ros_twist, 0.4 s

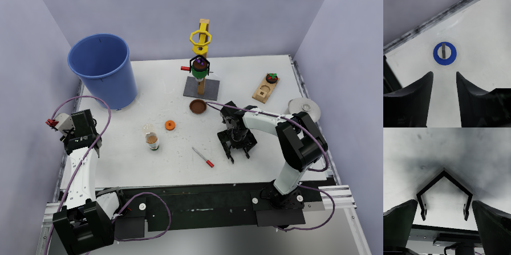R 210 -182 13, -1 0 -100, 28 -96 0, 88. L 227 438 140, 39 66 -65, 86 -52 -1, 35. Camera -158 35 957, 47 -2 -88, -5 -100 0

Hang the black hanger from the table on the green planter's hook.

right_twist: {linear: {x: 0.000, y: 0.001, z: 0.000}, angular: {x: 0.01, y: 0.00, z: 0.00}}
right_gripper: {position: 0.037}
left_twist: {linear: {x: -0.001, y: 0.000, z: -0.001}, angular: {x: 0.00, y: 0.00, z: 0.00}}
left_gripper: {position: 0.035}
